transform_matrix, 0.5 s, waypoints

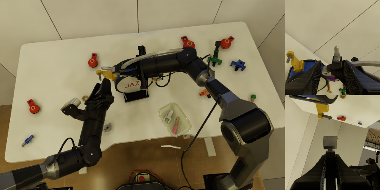R 379 23 255, 13 92 -38, -95 1 -30, 15. L 311 90 290, 98 -18 -4, -9 -64 76, 39. Camera -7 -15 868, 43 -3 -90, -7 -100 -1
right matrix: 0.274 -0.953 0.131 0.379 -0.398 0.012 0.917 0.023 -0.875 -0.304 -0.376 0.255; gripper: 0.015
left matrix: 0.166 -0.089 0.982 0.311 0.746 -0.640 -0.184 0.090 0.645 0.763 -0.040 0.290; gripper: 0.039

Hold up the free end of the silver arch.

right matrix: 0.060 -0.995 0.084 0.368 -0.330 0.060 0.942 0.034 -0.942 -0.084 -0.325 0.243; gripper: 0.000
left matrix: 0.165 -0.089 0.982 0.311 0.744 -0.642 -0.183 0.090 0.647 0.761 -0.040 0.290
